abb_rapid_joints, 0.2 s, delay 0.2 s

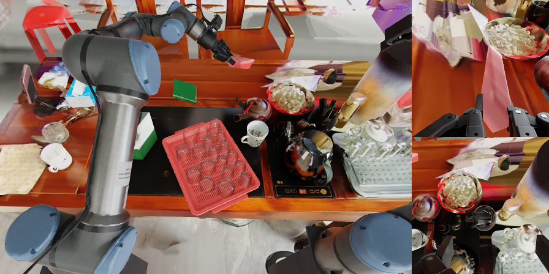R joints -73 -55 -111 -76 82 15, 380 -444 422, 48 1 -88, -1 -100 -1, 87. L joints -99 -146 -52 -80 35 89, 732 -92 118, -22 -79 -57, -98 16 15, 23. Camera -113 -4 753, 57 2 -82, 3 -100 -1
T_ROB_R: MoveAbsJ [-72.7,-54.7,-111.3,-76.0,82.4,15.3], vmax, fine, tool0;
T_ROB_R: g_MoveTo 87.1;
T_ROB_L: MoveAbsJ [-99.1,-145.8,-52.5,-80.4,34.8,89.1], vmax, fine, tool0;
T_ROB_L: g_MoveTo 23.0;

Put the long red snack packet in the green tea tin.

T_ROB_L: MoveAbsJ [-97.2,-132.3,-55.7,-93.6,44.0,74.7], vmax, fine, tool0;
T_ROB_L: g_MoveTo 0.0;
